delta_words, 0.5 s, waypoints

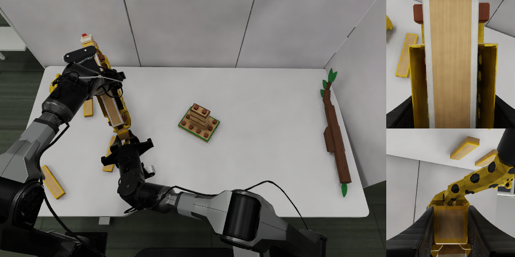R -192 697 303, -30 44 85, -93 8 -37, 31. L -252 623 439, -11 83 54, 93 -11 35, 63. Camera 856, 1 90 43, 100 -2 0

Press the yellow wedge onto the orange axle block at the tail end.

R left 1 down 12 near 4 tipright 1 close 31 L right 1 down 3 near 2 tipnear 1 close 40
